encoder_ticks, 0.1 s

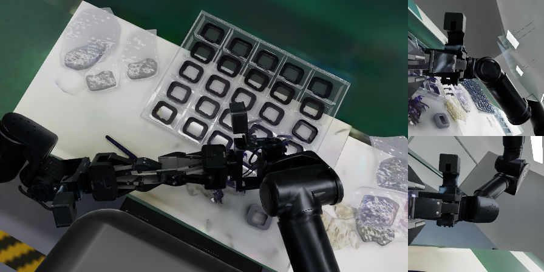R joints -9 -13 41 -91 -27 47 75, 202 109 133, -50 87 0, 56 32 -77, 38. L joints -4 67 -76 -100 -22 -39 39, 187 123 124, 50 -87 0, -70 -40 -58, 20. Camera 170 7 859, 17 9 -98, 45 -90 0
1945,1895,2515,1011,1743,2578,2897,38,2004,2809,1181,910,1795,1607,2490,20

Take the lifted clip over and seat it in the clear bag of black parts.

1945,1895,2515,1011,1743,2578,2897,33,2002,2804,1181,907,1800,1614,2483,18
